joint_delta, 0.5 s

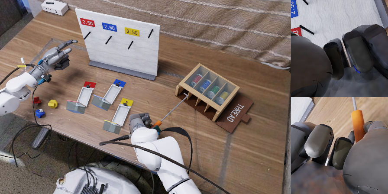R joints -49 -67 -25 -130 -100 44 18, 469 -229 65, 57 -46 -69, -39 -88 27, 19, tips -12 -153 232, -9 -175 232, 4 -138 136, 28 -137 128, 37 -151 114. L joints 46 30 22 -73 -40 -16 -4, 664 208 173, 40 -90 16, 84 29 -47, 95, tips -67 117 222, -70 226 219, -24 140 125, -1 144 121, 16 150 113. Camera 84 -330 901, 52 18 -84, 33 -94 0

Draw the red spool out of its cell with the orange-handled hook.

R508513493505478517477481
